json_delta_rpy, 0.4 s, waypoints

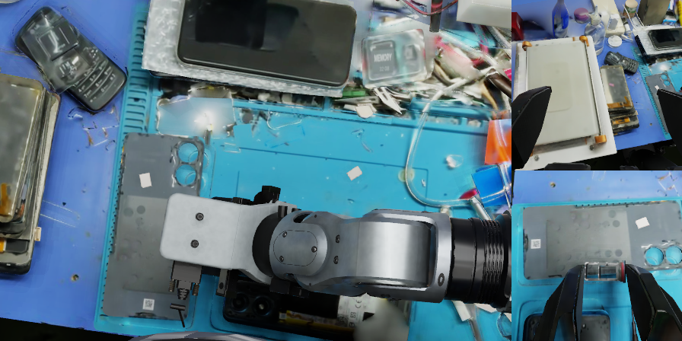R 168 36 37, 9 62 -78, 99 -16 -2, 30. L 150 288 272, 77 -27 -58, -32 -95 2, 82. Camera 147 -5 860, 9 -1 -100, 2 -100 1

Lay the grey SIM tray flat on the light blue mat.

{"right": {"position": {"x": 8.0, "y": -3.4, "z": 5.5}, "rotation": {"roll": 1.0, "pitch": -1.1, "yaw": 2.4}, "grip": 0.32}}
